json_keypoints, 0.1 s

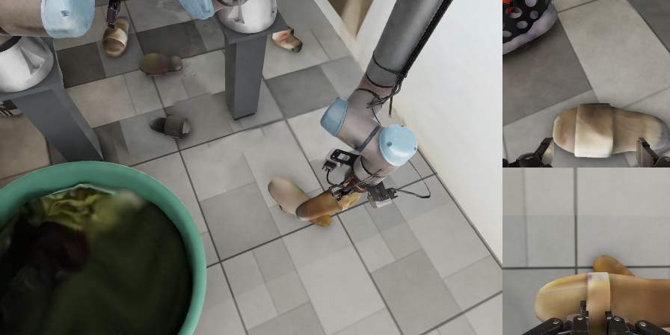R -472 -389 149, 5 4 -100, 3 100 4, 17. L 458 52 121, 14 33 -94, 91 -41 -1, 87. Camera -667 33 1003, 38 -23 -90, -38 -92 7
{"right": {"points": [-477.8, -394.5, 268.4, -472.1, -408.0, 147.9, -471.1, -370.7, 149.5]}, "left": {"points": [441.1, 12.6, 233.4, 506.7, 29.5, 120.8, 409.2, 73.8, 121.5]}}

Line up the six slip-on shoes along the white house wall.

{"right": {"points": [-416.8, -491.8, 273.1, -410.7, -496.0, 152.9, -410.2, -475.8, 153.9]}, "left": {"points": [440.8, 12.7, 233.1, 506.6, 29.6, 120.6, 409.1, 73.9, 121.2]}}
